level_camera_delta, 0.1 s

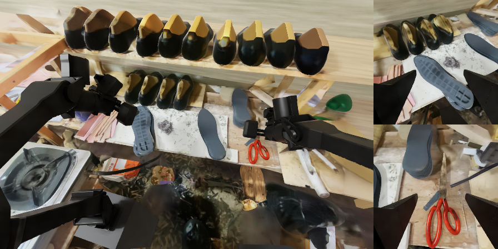R 292 524 348, 3 83 56, 98 7 -16, 86. L -213 407 381, 37 74 56, 84 0 -54, 86. Camera 591, -1 80 60, 100 1 0

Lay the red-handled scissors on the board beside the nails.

R504501501499501502501 L500500500500500500499
